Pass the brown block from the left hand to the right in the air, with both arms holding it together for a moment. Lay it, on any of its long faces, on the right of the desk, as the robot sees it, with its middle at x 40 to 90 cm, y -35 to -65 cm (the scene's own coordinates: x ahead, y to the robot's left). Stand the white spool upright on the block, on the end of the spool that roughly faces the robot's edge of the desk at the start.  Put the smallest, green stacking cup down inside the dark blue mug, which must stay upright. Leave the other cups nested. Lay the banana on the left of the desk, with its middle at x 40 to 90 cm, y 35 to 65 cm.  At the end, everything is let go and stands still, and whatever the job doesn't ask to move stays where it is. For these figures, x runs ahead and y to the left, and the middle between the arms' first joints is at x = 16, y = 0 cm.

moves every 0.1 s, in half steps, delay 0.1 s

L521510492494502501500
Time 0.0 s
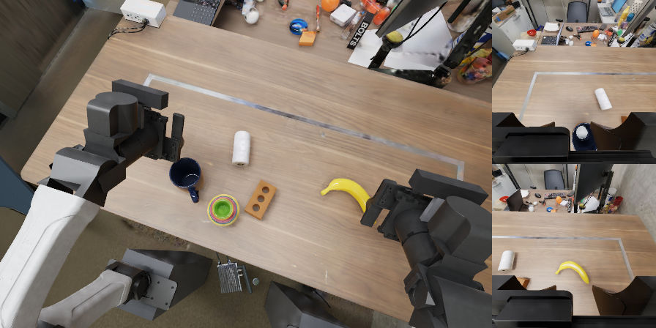C572 R575639271522566571596500471074 L457643313522568569595501469073

L542522486487504505500
L579544474475506509500
L604566467462506512500
L619584461456506515500
L623586459454504515500
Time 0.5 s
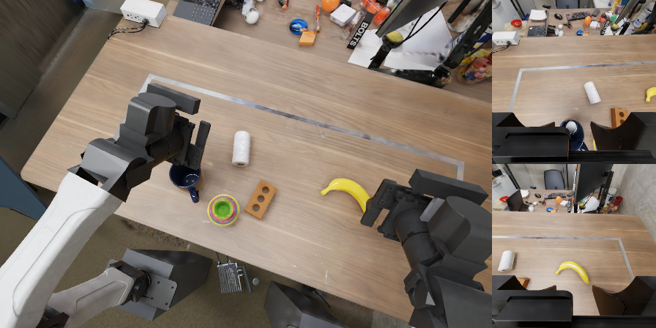C572 R575639271522566571596500471074 L471648308524578558592501461073

L627580460456502515500
L629578460458502516500
L629580458458502516500
L626580455458502516500
L613574458462502512500
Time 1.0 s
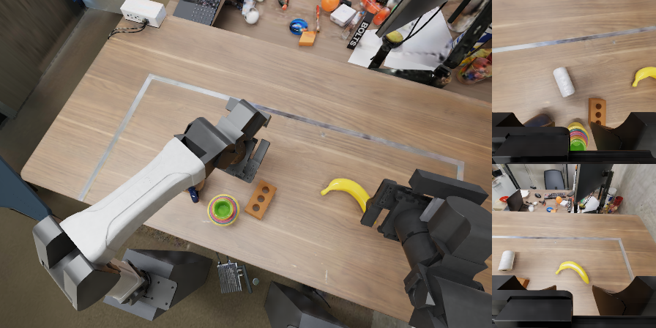C572 R575639271522566571596500471074 L498662299517594531588499453073

L601566461465502510500
L574552466471502507500
L557544472477500506500
L530532479483500504500
L518526484488498503500
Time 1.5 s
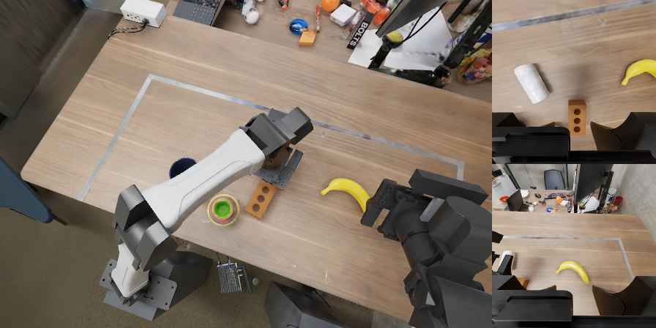C572 R575639271522566571596500471074 L515671294513598514587496451073

L508524485489498505500
L504526486491498505500
L503528488491500505500
L502528486491500507500
L501526488491500505500
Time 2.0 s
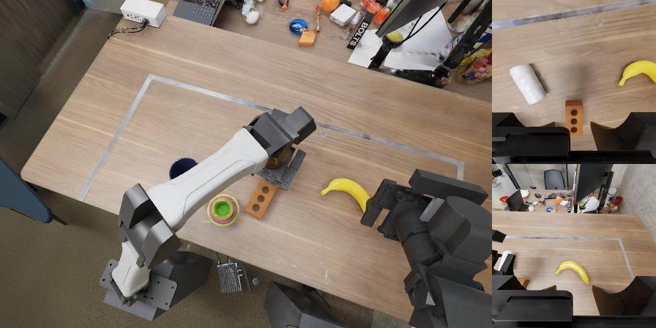C572 R575639271522566571596500471074 L516671294513598513587495451073

L501516490496500504500
L500504496
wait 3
L497528492491500505500
L496554485485500510500
L496578485480500516500
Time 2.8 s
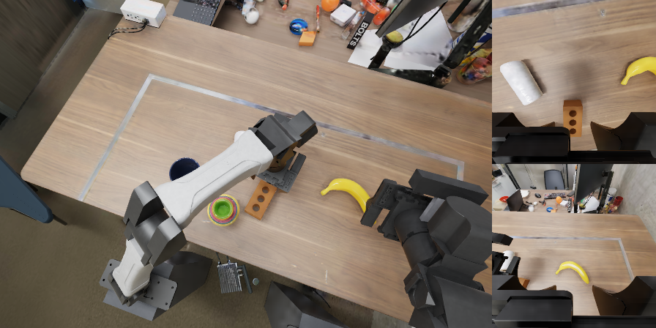C572 R575639271522566571596500471074 L517675292511599509587495451073

L495592489482500518500
L499578494487500513500
L502556500493500507500
L504528502
L502514500
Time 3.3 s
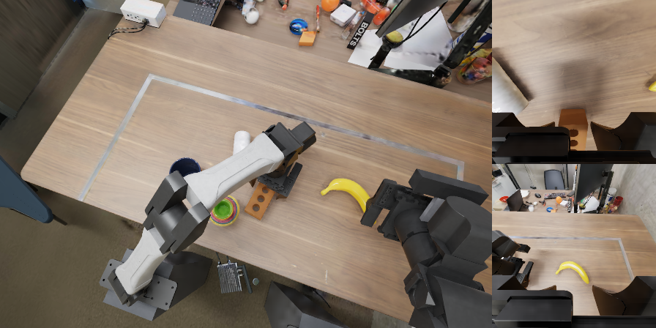C572 R575639271522566571596500471074 L516689291502600499588498452073

L502508500
L502506502
L502506502
L502506502
L502506502
L502504502
hold
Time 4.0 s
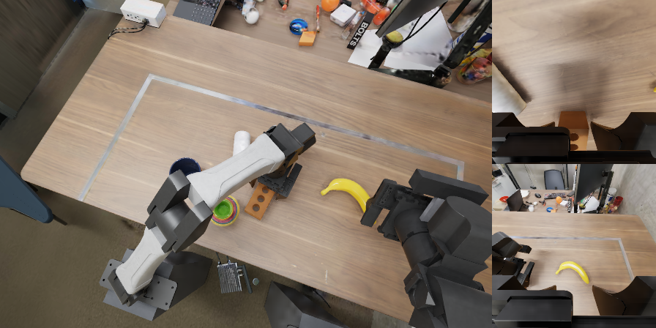C572 R575639271522566571596500471074 L516690291501600499588498452073

hold
hold
R483504486500494498500 L502500500500500498466
R469508470499486494500 L500500500500502498466
R440518441497474490500 L500500500500502500481
R416540418491464487500
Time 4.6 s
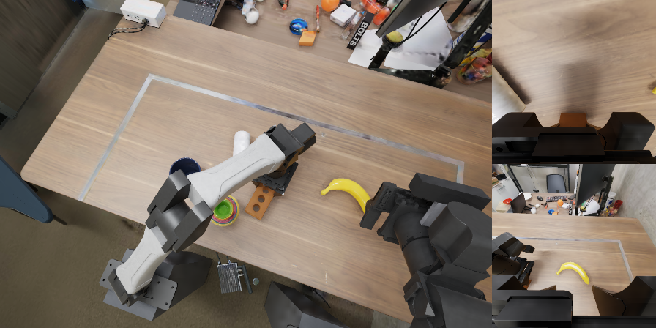C572 R573637269521563574596499474074 L517691291502600499588498452044

R402556403486456484500
R398560398486454482500
R404558399486456480500 L498500498500500500506
R414558402486460478500
R433556416486468478500 L500476500502500496500
